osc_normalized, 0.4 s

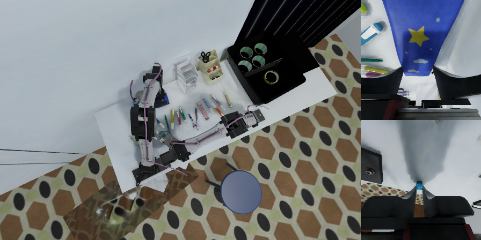R -7 113 20, 11 1 -99, 42 -91 3, 16. L 349 89 21, 0 13 -99, 99 -12 -2, 86. Camera -23 149 1023, 20 -10 -98, -44 -90 1

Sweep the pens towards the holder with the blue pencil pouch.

[0.001, -0.003, 0.003, 0.003, -0.002, 0.001, 1.00, 0.001, 0.023, -0.004, 0.000, 0.000, 0.000, -1.00]
